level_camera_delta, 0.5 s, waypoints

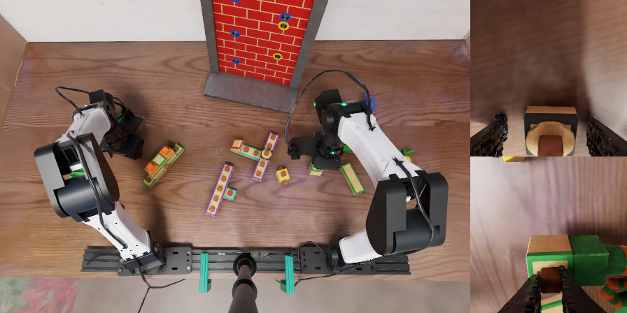R 231 790 260, 1 99 -11, 13 11 99, 13. L -338 858 324, -1 100 1, 95 1 -31, 52. Camera 873, -1 94 34, 100 1 0

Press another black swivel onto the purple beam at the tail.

R445464491507552499487 L505501494499500499501
